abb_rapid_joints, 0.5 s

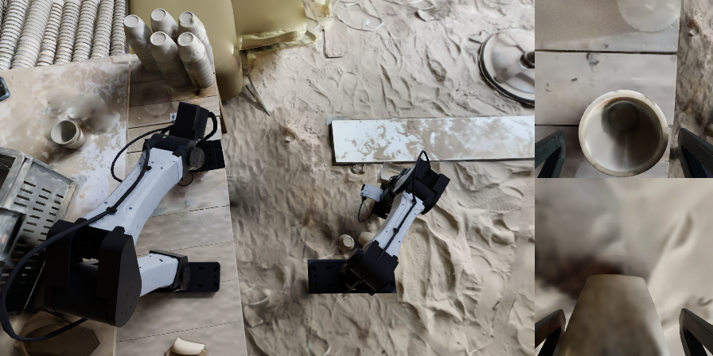R joints -42 201 123 -11 2 -107, 278 -467 42, -2 -4 -100, 91 -42 0, 90. L joints -13 81 47 -38 -7 -22, 285 169 548, 32 6 -95, 18 -98 0, 89. Camera -4 -2 1294, 30 0 -95, -1 -100 0
T_ROB_R: MoveAbsJ [-41.5,200.8,122.6,-10.9,2.4,-106.6], vmax, fine, tool0;
T_ROB_R: g_MoveTo 89.7;
T_ROB_L: MoveAbsJ [-12.7,81.3,46.5,-37.9,-7.4,-21.9], vmax, fine, tool0;
T_ROB_L: g_MoveTo 88.8;

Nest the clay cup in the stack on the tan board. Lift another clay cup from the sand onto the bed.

T_ROB_R: MoveAbsJ [-41.6,203.6,126.5,-13.0,2.4,-106.7], vmax, fine, tool0;
T_ROB_R: g_MoveTo 78.6;
T_ROB_L: MoveAbsJ [-13.3,82.9,45.6,-35.2,-8.3,-23.3], vmax, fine, tool0;
T_ROB_L: g_MoveTo 78.8;
